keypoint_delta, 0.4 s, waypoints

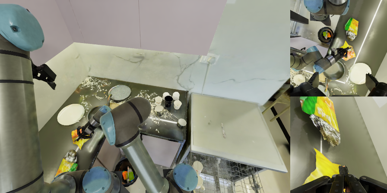R -507 892 406, -72 54 -44, -68 -67 28, 1. L -407 336 362, -4 99 12, -99 -3 -10, 87. Camera 935, -1 74 68, 100 2 0

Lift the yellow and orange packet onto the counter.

R502498501517518493483484507 L500500500496500499505500500
